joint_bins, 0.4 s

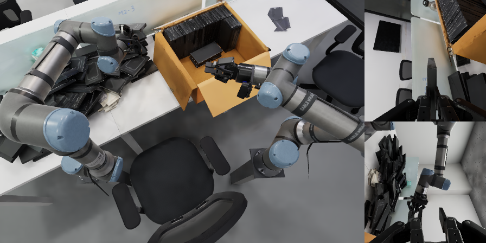R joints -37 -64 -114 -182 247 89, 295 -129 462, 24 97 0, 0 0 100, 32. L joints -102 -95 -91 -194 268 -99, 606 219 362, 92 -16 -35, -36 -9 -93, 11. Camera -199 -22 1109, 38 0 -92, -3 -100 -2

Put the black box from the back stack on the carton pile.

128 128 128 128 128 128 92 125 145 115 141 187 136 29
